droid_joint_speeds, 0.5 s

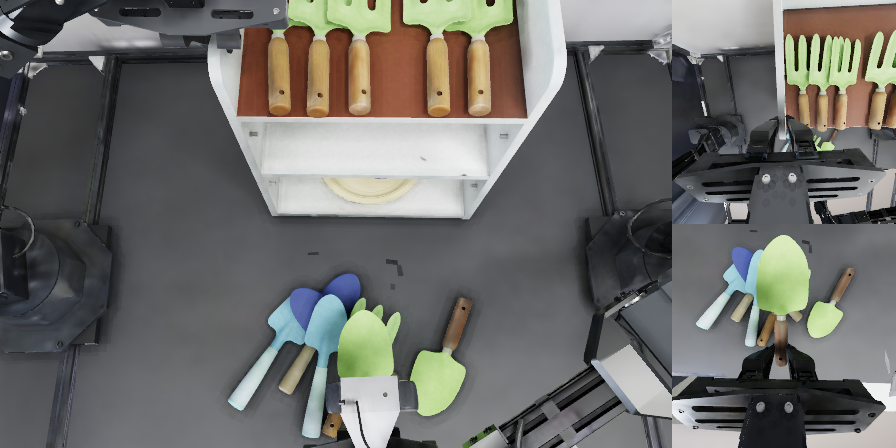R joints 33 39 -28 -18 91 123, -208 -21 94, 37 -1 -93, 2 -100 2, 19. L joints 13 8 -40 22 116 -64, 152 119 396, 34 1 -94, -3 -100 -3, 11. Camera -160 3 791, 31 2 -95, -1 -100 -2

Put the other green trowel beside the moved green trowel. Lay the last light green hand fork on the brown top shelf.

[0.00, 0.00, -0.01, 0.00, 0.00, 0.00, 1.00, 0.00, 0.00, 0.00, 0.00, 0.00, 0.00, 1.00]
